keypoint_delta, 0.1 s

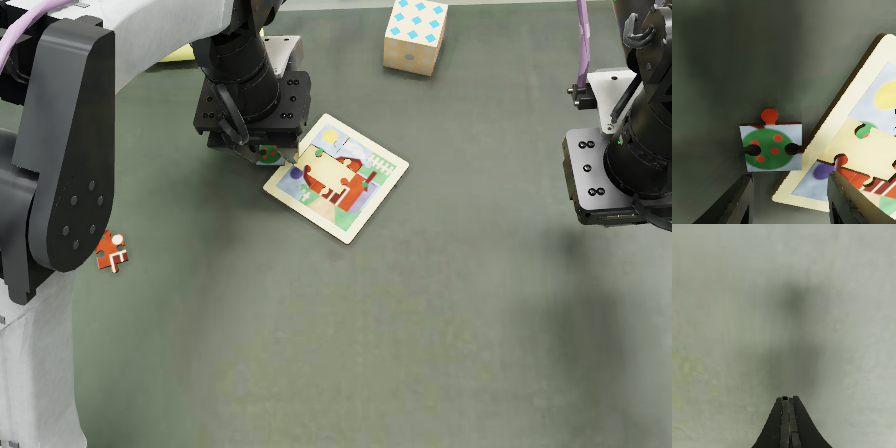R 204 587 264, 0 100 2, 100 0 6, 0. L -88 689 384, 13 99 -9, 98 -14 -11, 37. Camera 718, -3 92 40, 100 3 0

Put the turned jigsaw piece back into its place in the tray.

L499505504499503503490501504
